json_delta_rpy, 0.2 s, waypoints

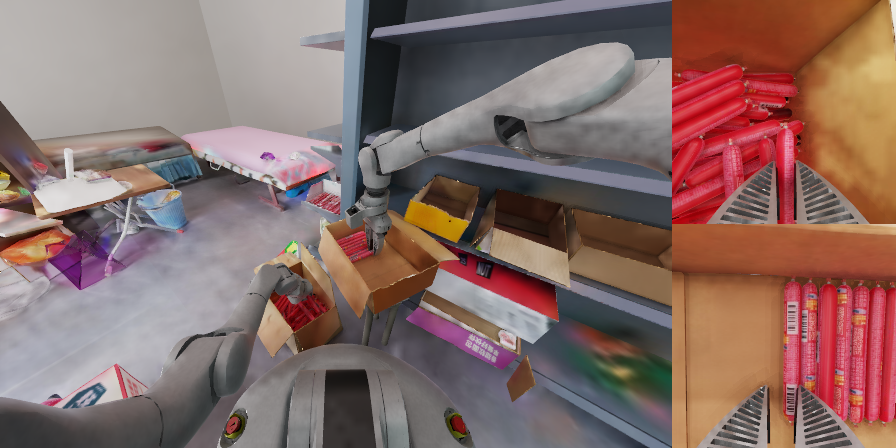R 586 -114 483, 6 -9 -99, 91 41 1, 25. L 617 149 169, 43 -14 -89, 52 -77 37, 15. Base. Camera 38 24 987, 81 0 -58, 0 -100 0

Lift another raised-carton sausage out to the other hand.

{"right": {"position": {"x": 2.3, "y": 1.3, "z": -1.2}, "rotation": {"roll": 0.3, "pitch": -0.1, "yaw": -0.1}, "grip": 0.20}, "left": {"position": {"x": -0.5, "y": -0.2, "z": -0.2}, "rotation": {"roll": -0.5, "pitch": -0.5, "yaw": 0.5}, "grip": 0.06}, "base": {"forward": -0.4, "left": 0.0, "turn_left": 0.0}}
